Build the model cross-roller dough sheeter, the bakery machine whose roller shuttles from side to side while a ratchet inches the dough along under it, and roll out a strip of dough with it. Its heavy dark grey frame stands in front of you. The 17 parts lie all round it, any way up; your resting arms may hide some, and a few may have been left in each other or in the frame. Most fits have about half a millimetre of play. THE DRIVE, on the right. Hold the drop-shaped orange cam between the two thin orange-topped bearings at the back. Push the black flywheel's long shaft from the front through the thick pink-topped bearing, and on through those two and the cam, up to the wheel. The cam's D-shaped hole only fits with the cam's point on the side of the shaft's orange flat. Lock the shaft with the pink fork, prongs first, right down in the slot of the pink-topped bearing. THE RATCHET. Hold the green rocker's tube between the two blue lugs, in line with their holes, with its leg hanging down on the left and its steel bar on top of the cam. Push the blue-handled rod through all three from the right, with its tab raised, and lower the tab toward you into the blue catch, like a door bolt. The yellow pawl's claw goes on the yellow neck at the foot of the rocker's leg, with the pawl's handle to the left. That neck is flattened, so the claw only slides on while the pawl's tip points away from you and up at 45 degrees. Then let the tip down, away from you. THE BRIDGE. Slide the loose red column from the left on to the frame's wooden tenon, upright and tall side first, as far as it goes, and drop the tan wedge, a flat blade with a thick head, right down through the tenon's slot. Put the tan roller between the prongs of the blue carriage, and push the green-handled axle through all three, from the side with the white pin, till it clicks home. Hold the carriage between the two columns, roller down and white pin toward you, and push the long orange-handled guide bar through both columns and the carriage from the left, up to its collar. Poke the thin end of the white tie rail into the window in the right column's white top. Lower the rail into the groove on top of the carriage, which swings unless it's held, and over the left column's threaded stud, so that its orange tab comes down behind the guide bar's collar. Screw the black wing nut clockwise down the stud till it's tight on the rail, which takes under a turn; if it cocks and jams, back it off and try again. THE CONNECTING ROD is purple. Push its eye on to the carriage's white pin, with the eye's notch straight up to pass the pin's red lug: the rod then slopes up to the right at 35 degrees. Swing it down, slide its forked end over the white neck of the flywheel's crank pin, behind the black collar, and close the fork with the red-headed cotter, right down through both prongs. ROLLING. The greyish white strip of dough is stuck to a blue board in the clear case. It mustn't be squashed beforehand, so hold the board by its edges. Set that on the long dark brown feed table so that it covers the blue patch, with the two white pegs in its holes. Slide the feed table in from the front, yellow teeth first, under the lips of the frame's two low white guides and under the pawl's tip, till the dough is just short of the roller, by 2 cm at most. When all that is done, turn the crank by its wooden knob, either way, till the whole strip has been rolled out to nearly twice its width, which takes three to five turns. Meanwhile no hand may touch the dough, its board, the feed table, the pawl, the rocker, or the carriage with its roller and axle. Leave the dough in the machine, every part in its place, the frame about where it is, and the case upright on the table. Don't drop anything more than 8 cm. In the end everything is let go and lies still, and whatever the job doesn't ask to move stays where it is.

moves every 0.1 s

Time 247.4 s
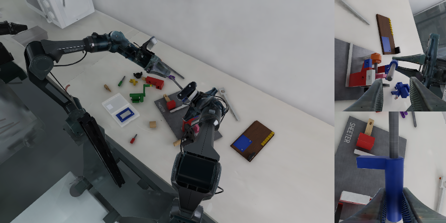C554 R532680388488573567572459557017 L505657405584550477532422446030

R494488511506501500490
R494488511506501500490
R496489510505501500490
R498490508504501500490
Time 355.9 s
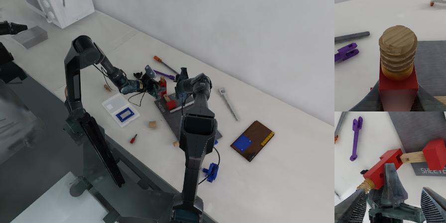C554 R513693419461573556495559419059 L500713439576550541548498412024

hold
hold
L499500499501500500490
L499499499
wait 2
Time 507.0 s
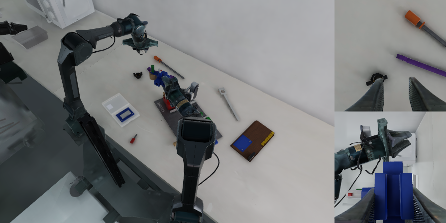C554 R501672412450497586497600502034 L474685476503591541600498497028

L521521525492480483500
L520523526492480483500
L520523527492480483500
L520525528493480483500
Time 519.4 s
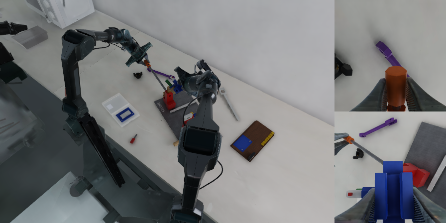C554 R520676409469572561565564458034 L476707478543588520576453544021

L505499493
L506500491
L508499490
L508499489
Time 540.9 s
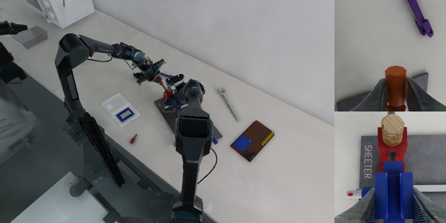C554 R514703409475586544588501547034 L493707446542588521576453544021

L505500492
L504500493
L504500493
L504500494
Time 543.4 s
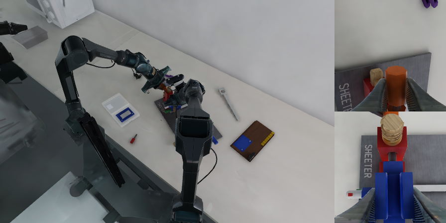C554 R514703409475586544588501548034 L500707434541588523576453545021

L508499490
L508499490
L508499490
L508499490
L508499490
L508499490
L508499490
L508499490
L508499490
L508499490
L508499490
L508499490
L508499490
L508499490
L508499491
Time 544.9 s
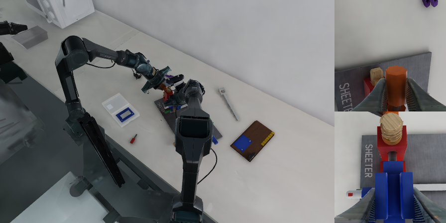C554 R514703408475586544588501547034 L500707434541588524576453545021

L508499491
R501500501500500500524 L508499491
R503500500500500500524 L508499491
R503500500500499500520 L508499491
R506502496499495497500 L504499498
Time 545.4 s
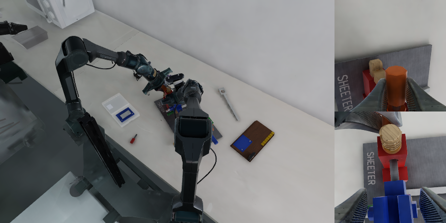C554 R512702410474585546591505542056 L501707431542588522576453544021

R507503495499493496500 L502499502
R507504495499493495500 L502499502
R507504495499493495500 L502499502
R507504494499493495500 L502499502
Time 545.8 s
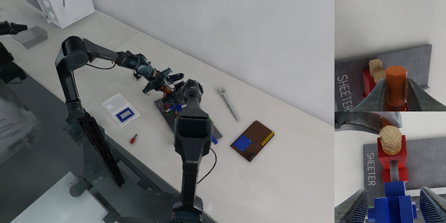C554 R512702410474585547591505542056 L501707431542588522576453544021

R507504494499493496500 L502499501
R506504495499494496500 L502499501
R504503496499496498500 L502499501
R502502498 L501499501
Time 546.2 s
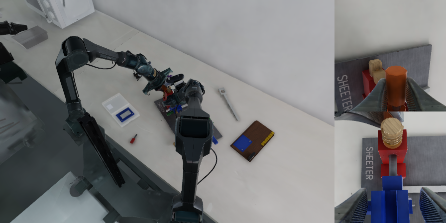C554 R513703409474586545588502547056 L501707431542588522576453544021

hold
hold
hold
hold
L500502500500500499514
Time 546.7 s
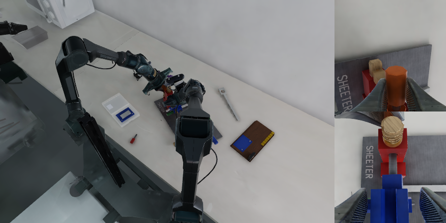C554 R513703409474586544588502547056 L501707431542588522576453545022

L500504499501500500514
L500504499502500500511
L494507498504505504500
L494507498505508505500
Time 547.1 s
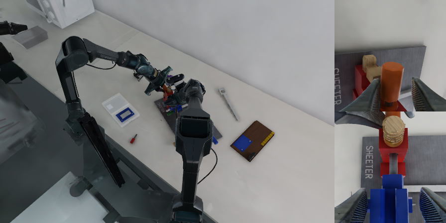C554 R514703409474586544588502547056 L503706431544587523569451553034

L494507498505509506500
L494507499505509506500
L494507499505509506500
L494507498505509505500
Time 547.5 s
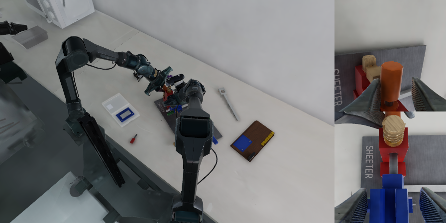C554 R514703409474586544588502547056 L503706431544587523571450550034

L494507499503507504500
L494506500502504504500
L493506500500501503500
L493505500499499503500
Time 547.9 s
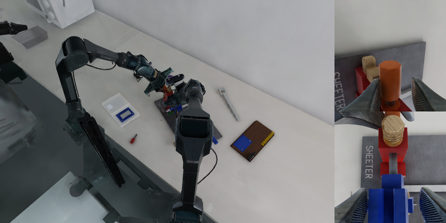C554 R514703409474586544588502547056 L503707431545586523574450544034

L494505500
L495504501
L495504501
L496503501
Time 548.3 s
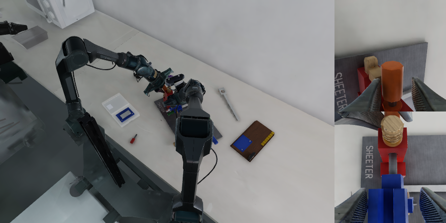C554 R514703409474586544588502547056 L503707431544587523575450544034

L496503501
L497502501
hold
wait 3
R503490494 L494490498500500500505
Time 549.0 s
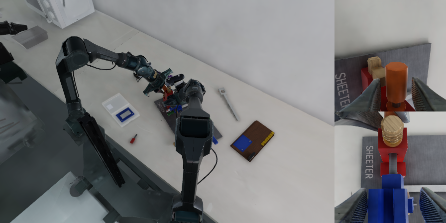C554 R514703408474586544588502547056 L502708430542588523575452545035

R507480488 L488479495501500500505
R513471484 L484470494502502499500
R517466482 L483466494502503498500
R528477487501502500500 L487476496504508497500
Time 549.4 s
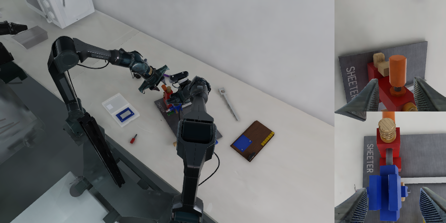C554 R518695405473585545588504546056 L497700429543587524576451542038

R537489492501503500500 L491486498506511497500
R540496497502504500500 L494493499507512497500
R527497499502502501500 L500493501506509496500
R521500500502502502500 L503492501506508495500
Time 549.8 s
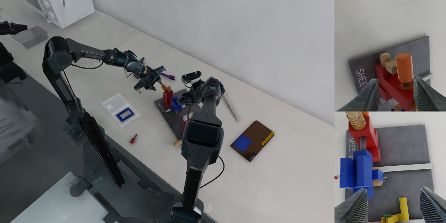C554 R530693404475584547590503543056 L494700428545586523581450531038

R518503501 L504492501506507495500
R519505501501502502500 L504493501506507495500
R517505501 L504493502505506495500
R513503501501501502500 L504493502504505495500
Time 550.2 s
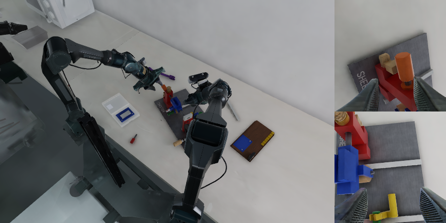C554 R536695404474583549591505541056 L493700428548585523582447523038

R510502501 L504492502504504495500
R508502501501501502500 L504492502504503495500
R508502501 L504492502504503495500
R508502500 L504492502503502496500
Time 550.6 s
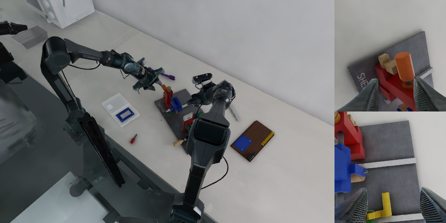C554 R539695404473582550592506539056 L493700429550584523582446519038

R508502500 L504492502503502496500
R505501500501500501500 L504492502503502496500
R502501500 L505492501503501496500
L504493501502501497500
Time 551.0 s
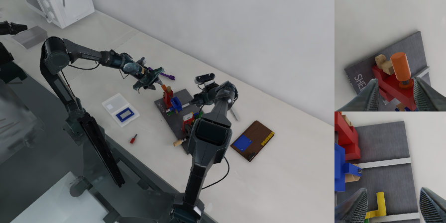C554 R541695405473582551592506539056 L494699429552582524581444516038

L502496501
R499502499 L501498501
R499502498
R499502499
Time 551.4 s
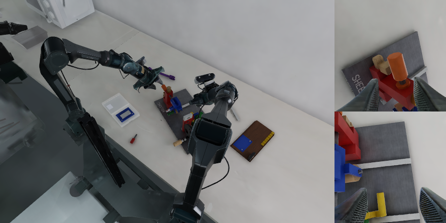C554 R541696405473582551592506539056 L494698429553581524580443516038

hold
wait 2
R514506500501502502479 L500501500503503499500
R528510501502503504479 L499502500507507498500
R539514503503504506489 L498503500510510498500
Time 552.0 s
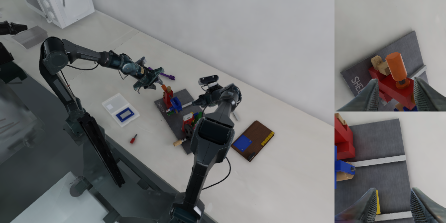C554 R546698405471580552592509537037 L494698429555579525580441509038

R530509503503503505500 L498503500507508499500
R529506505504502503500 L498503500508508499500
R531506506505501502500 L498502500509508498500
R538509506506502502500 L497503499511509498500
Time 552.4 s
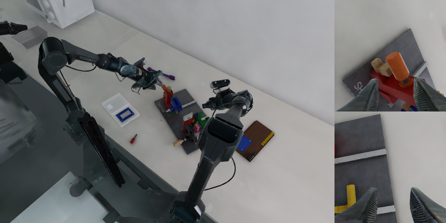C554 R557703405469577556593512534036 L494699429560576527579439496038

R530506504505501502500 L498502500508507499500
R530507503504501500500 L498502500509507499500
R532507502504500498500 L498502499510508499500
R538509501505501497500 L498502498512509499500
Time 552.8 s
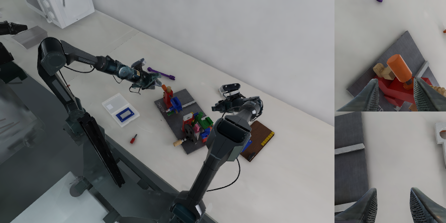C554 R567707405470575559594512533036 L493700429562572530578440484038

R530506501504500497500 L499502497508508499500
R530507499503500496500 L500501496509508499500
R533508498503500495500 L500501495510509499500
R539510496503501495500 L500501494512510499500
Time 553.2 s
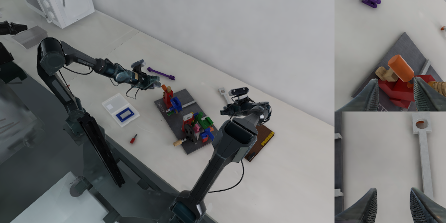C554 R578711404473574561594507532036 L492700429565568533576442471038

R529507496503501496500 L500501494509508499500
R529507495502500495500 L500500493512509500500
R531507495503500494500 L500500492516511501500
R525504497502500495500 L500500490520512502500
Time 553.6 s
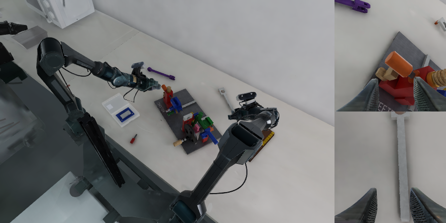C554 R587715402477574563595503531036 L492700428568563536572448455038

R515501498501500497500 L500499489521512503500
R506497502 L501499488522511504500
R502496503 L501498487522511505500
R502497502 L503499484522511506500
